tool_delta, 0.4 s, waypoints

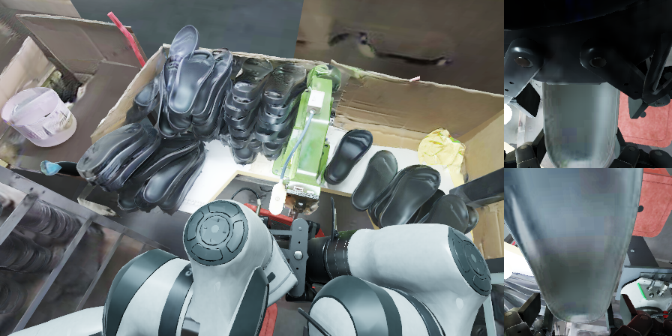R 62 598 50, -48 87 7, -15 0 -99, 89. L 29 618 59, 19 98 2, -15 5 -99, 73. Camera 923, 0 91 41, 100 0 0

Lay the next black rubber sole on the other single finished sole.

R503499521500499500501 L499501501499500500460
